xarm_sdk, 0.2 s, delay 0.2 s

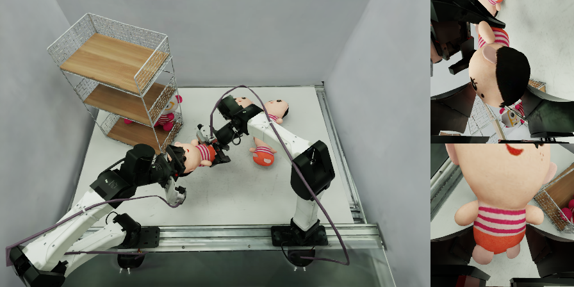R 260 32 184, -32 77 -55, 87 47 16, 85. L 210 120 235, 42 -71 -57, -37 44 -82, 78. Camera -156 7 968, 51 -1 -86, -1 -100 0
right.set_servo_cartesian([260.1, 32.3, 183.9, 163.9, -55.1, 132.0])
right.set_gripper_position(842)
left.set_servo_cartesian([210.2, 119.7, 235.2, -124.8, -4.5, -146.1])
left.set_gripper_position(765)

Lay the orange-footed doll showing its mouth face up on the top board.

right.set_servo_cartesian([277.2, -13.4, 214.4, 164.1, -54.9, 131.1])
right.set_gripper_position(846)
left.set_servo_cartesian([210.0, 122.1, 238.2, -124.6, -4.3, -145.7])
left.set_gripper_position(356)
